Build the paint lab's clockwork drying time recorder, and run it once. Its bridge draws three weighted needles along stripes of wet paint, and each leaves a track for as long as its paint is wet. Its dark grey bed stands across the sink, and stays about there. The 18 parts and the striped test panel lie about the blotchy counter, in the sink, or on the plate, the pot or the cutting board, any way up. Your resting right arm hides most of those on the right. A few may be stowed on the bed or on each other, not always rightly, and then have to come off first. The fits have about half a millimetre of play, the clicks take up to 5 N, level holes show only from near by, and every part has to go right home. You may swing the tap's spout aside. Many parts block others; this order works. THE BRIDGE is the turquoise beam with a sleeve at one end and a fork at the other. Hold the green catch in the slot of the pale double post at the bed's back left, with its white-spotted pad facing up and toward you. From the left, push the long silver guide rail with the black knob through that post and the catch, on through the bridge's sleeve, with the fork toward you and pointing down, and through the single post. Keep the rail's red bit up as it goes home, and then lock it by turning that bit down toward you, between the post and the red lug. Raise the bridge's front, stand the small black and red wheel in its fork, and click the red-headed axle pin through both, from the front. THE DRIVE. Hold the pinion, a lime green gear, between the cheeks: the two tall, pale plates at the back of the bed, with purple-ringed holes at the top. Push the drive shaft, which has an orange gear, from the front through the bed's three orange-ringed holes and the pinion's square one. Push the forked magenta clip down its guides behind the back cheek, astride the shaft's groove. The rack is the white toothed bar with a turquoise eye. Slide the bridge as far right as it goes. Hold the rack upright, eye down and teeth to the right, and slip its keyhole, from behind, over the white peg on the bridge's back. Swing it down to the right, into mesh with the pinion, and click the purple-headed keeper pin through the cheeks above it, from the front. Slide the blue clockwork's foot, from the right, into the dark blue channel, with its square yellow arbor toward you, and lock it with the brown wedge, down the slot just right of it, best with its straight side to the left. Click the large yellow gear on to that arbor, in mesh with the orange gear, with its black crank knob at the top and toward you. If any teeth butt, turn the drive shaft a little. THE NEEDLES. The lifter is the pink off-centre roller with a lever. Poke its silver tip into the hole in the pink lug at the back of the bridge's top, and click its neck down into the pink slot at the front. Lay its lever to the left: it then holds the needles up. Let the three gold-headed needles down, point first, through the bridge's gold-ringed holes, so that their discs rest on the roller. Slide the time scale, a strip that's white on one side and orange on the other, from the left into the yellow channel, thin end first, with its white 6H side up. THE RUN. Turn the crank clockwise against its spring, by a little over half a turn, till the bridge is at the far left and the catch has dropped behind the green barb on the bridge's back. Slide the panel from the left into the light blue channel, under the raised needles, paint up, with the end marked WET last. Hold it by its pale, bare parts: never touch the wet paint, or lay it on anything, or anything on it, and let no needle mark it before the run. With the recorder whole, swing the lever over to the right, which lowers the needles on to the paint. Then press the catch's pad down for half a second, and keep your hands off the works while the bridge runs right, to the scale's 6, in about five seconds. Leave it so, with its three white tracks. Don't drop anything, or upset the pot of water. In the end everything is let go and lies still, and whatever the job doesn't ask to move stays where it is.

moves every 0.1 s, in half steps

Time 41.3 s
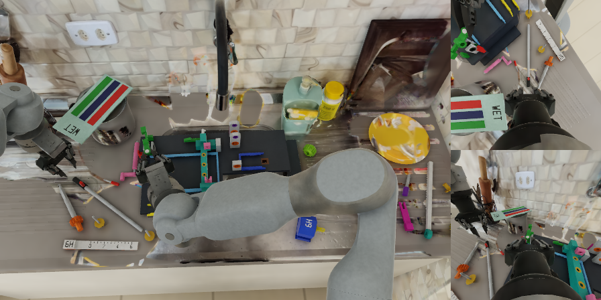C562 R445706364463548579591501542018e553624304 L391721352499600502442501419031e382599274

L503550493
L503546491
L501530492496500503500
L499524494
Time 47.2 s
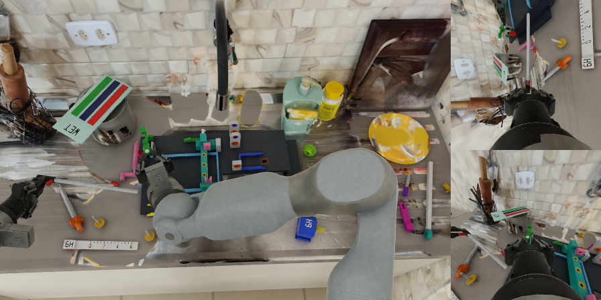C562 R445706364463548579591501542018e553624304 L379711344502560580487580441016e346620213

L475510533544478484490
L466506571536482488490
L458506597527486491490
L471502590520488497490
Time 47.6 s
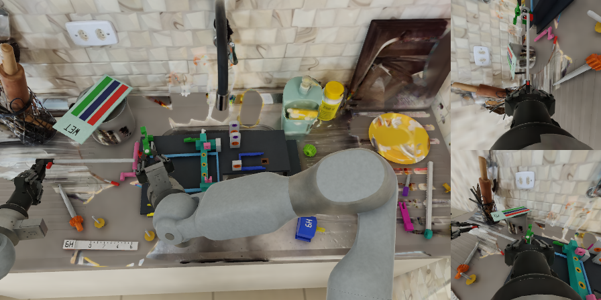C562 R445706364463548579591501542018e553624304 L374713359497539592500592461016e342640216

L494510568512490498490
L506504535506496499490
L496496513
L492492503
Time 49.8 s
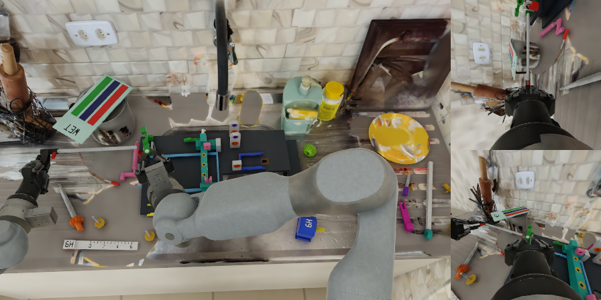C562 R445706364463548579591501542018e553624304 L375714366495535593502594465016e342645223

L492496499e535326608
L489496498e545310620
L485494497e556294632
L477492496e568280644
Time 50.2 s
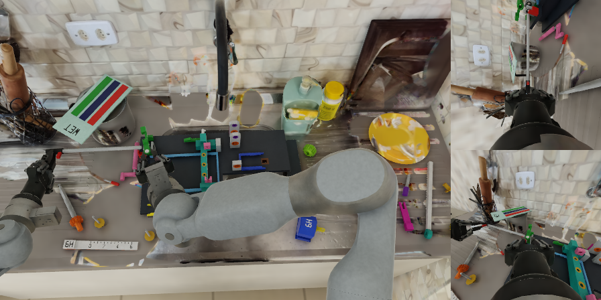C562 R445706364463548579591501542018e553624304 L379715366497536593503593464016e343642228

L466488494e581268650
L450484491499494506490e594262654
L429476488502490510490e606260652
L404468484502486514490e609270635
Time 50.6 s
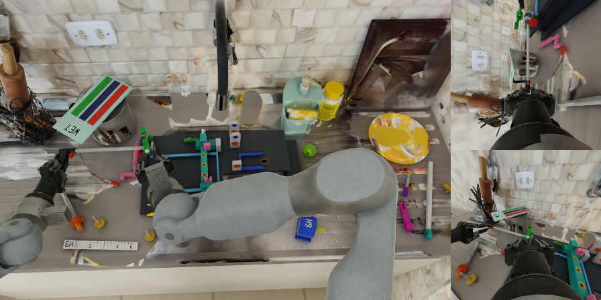C562 R445706364463548579591501542018e553624304 L386718368501536593506593464016e347632239

L399464481500488514490e600296608
L399462477500488514490e587326576
L398460475500488514490e569360549
L400460477500488514490e550396520
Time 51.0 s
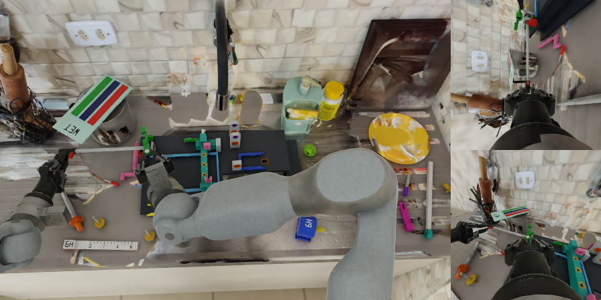C562 R445706364463548579591501542018e553624304 L385718367501537593505593463016e355616252

L405466482502486512490
L423470491504488510490
L438472495503492508490
L440472494503492508490
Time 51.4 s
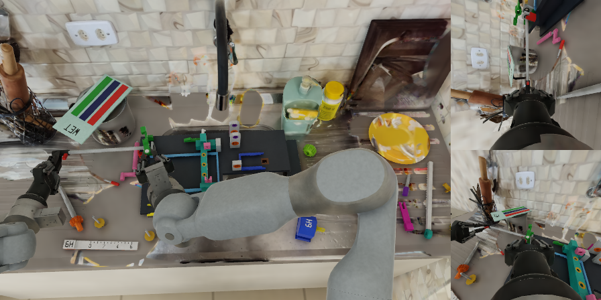C562 R445706364463548579591501542018e553624304 L382717366499537593504593463016e358611254

L440472494503492508490
L438470495503492508490
L453476496503492506490
L469484497501496504490
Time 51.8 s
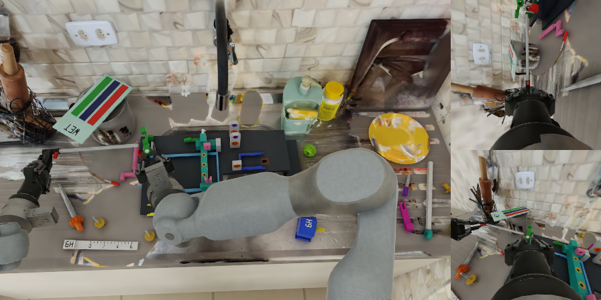C562 R445706364463548579591501542018e553624304 L376714366495536593502593464016e358609252

L483492497
L492494499
L494498499
L496498499
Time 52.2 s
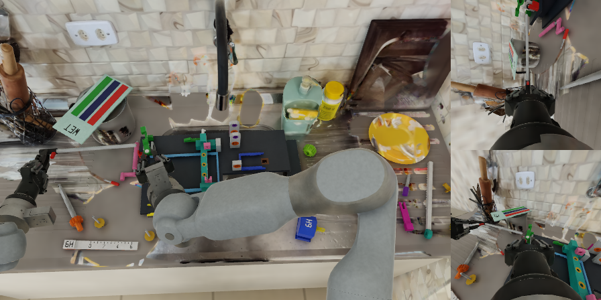C562 R445706364463548579591501542018e552624304 L374714365495536593502593464016e358608251

hold
hold
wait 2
R500500500500506500490 L506500501
R500502500500514502490 L512502500
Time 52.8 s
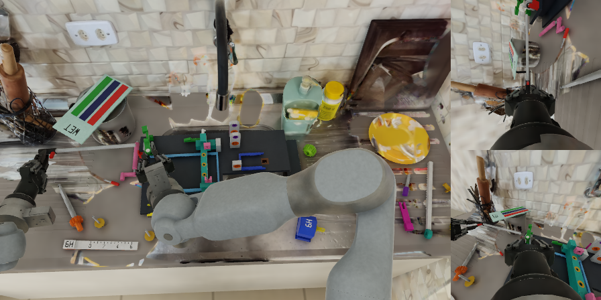C562 R445706365466548581592501538018e551625305 L374714366494536593501593464016e358608251

R495504497500516502490 L518502499e486520488
R495508495500514500490e486542511 L518504497500502500490e481524483
R493504497500512500490e492550510 L514504498
R497508496498508502490 L510504498
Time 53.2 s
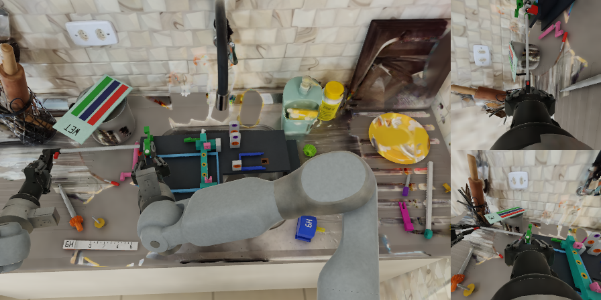C562 R445707365474547584596501529018e547631306 L377714365495535593500593465016e356611249

R496504499498508502490 L510504498
R498504498500512502490 L512504498500502500490e488516490
R495502497500510502490e485526505 L512502500e488518488
R495504497e498522502 L506502499
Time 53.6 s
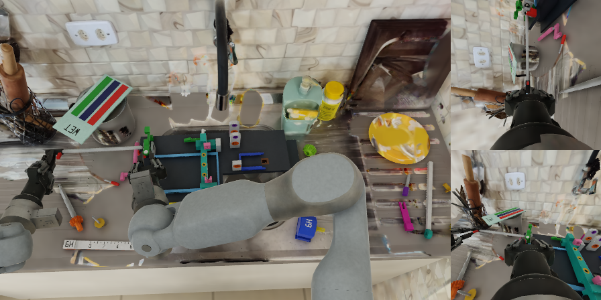C562 R444707364478547586597502523018e544634307 L379714365496535593500594465016e354613248

R500504500 L504500499
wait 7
R500504500
R500506500
R502508500
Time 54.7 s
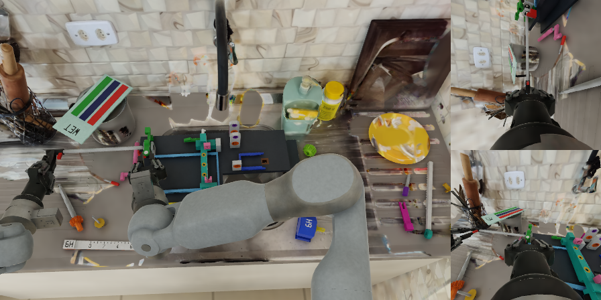C562 R444708364479547586597502523018e544636307 L379714365496536593500593464016e354613248

R502510500
R502512500
R500512500
R500516500
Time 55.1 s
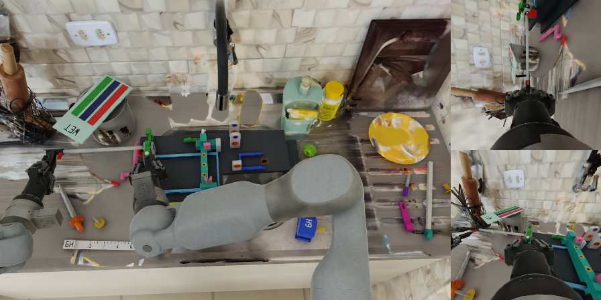C562 R444709365479547586597503523018e544637307 L379714365496536593500593464016e354613248

R500518498e502518502
R502518498e502518502
R500518498
R500514502
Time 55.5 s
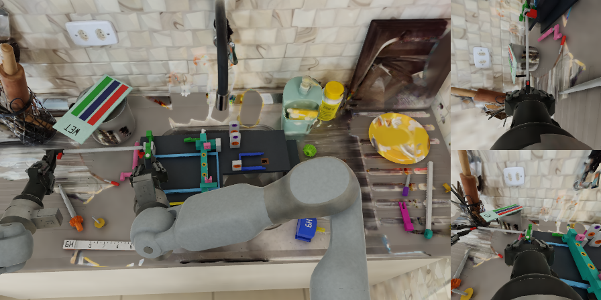C562 R444712365479547586597503523018e544640308 L379714365496536593500593464016e354613248

R500512500
R500508498
R500506498
R500504498
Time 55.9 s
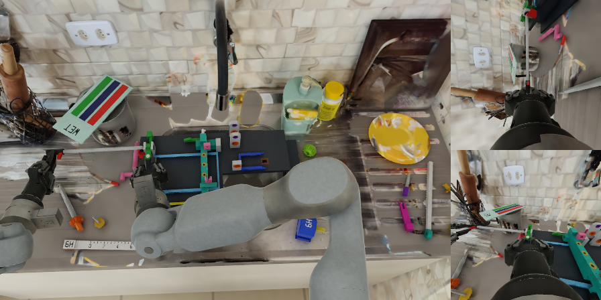C562 R444713365479547586597502523018e544640308 L379714365496536593500593464016e354613248

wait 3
L500502500
L500502498502500502490
hold
L500504498
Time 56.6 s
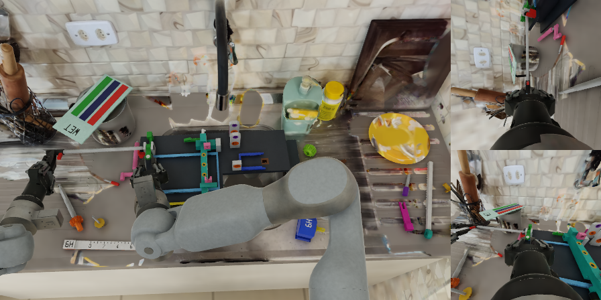C562 R444713364479547586597502523018e544640308 L379714365496535594500594465016e354614248

hold
hold
hold
L500498502
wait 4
L502500502
L504500501
L506500501
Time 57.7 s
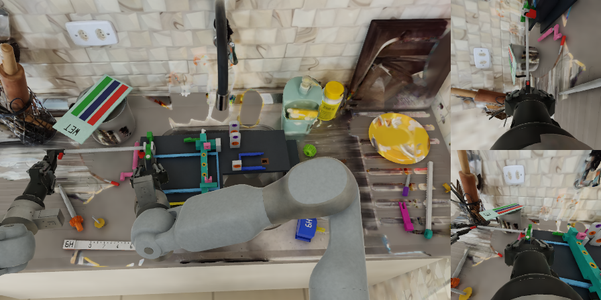C562 R444713364479547586597502523018e544640308 L380714365496534594499594465016e354614249

L508500501
L510500500
L512500500
L516502499e498508500
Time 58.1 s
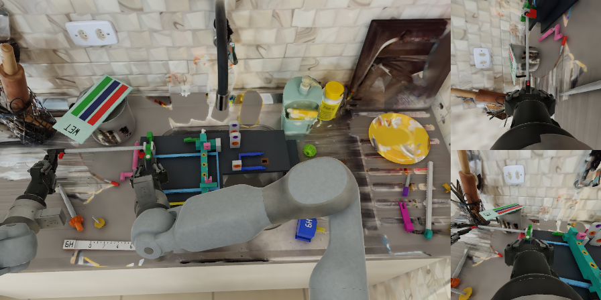C562 R444713364479547586597502523018e544640308 L381714366495534594499594466016e355614249

L520502499e498506500
L514502498
L514502498
L514502498
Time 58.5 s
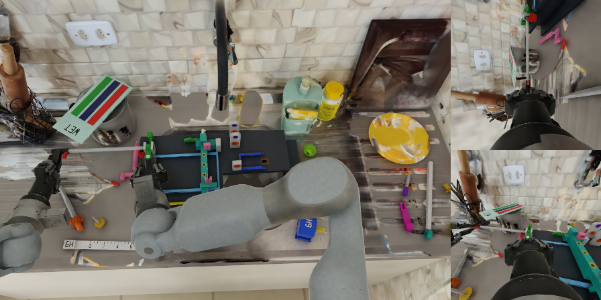C562 R444713364479547586597502523018e544640308 L383714366495534594499594466016e354615250

L514502498
L514502500
L516502499
L512502498
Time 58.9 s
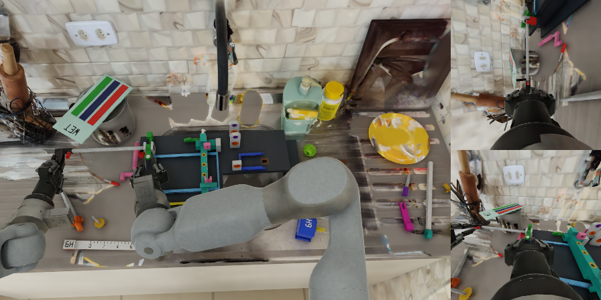C562 R444713364479547586597502523018e544640308 L385714366496534594499594466016e355615251

L512502498e513490516
L514502500e516488520
L512502498
L506504497
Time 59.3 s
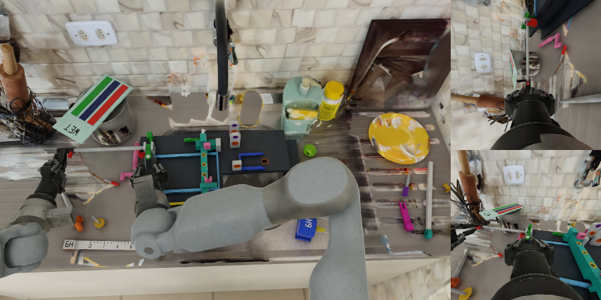C562 R444713364479547586597502523018e544640308 L387714366495534594499594466016e357613253

L506504497
L506504497
L506504497
L504504497
L504502497
hold
R500500500500498500518
R500500500500498500518
R502500500500500500515
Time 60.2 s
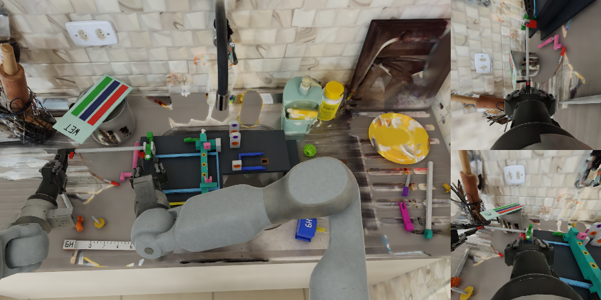C562 R444713364478547586597502523032e544640308 L387714366496534594500594466016e357614254

R504500501500500500505
hold
hold
hold
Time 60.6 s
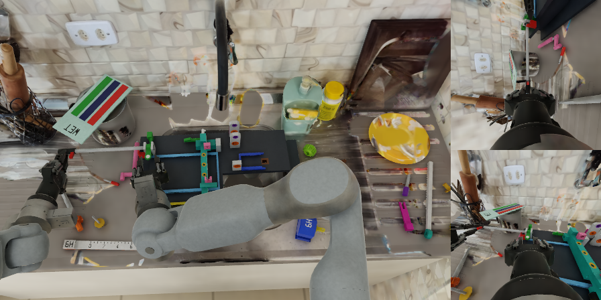C562 R444713364478547586597503523035e545640308 L387714366496534594500594466016e357614254

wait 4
R502494489
R505488481
R514478465
R524468451498498500500
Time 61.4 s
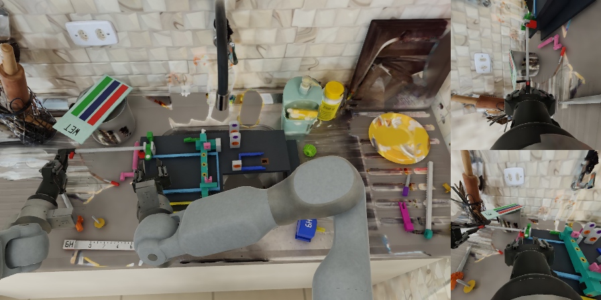C562 R447711359478547585597502524035e549637307 L387714366496534594500594466016e357613254

R559462457493490497500 L506500501e511492514
R594460469491484495500 L513500502e516490520
R623456482491486495500 L518502501
R626458480489484496500 L520502500
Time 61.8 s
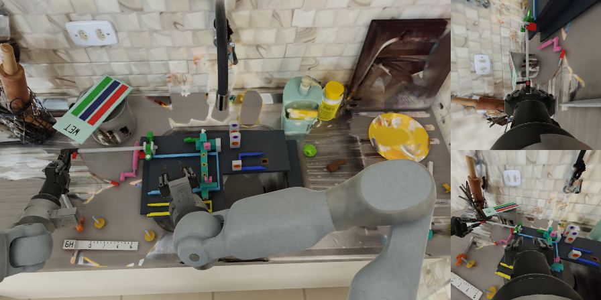C562 R466703353471554579594500534035e573628298 L390714366496535594499594465016e359612257

R631456481489482496500 L523500502
R631454483491484495500 L521498502e521490525
R631458485491484495500 L521498502e525486528
R632462487489484496500 L521498502
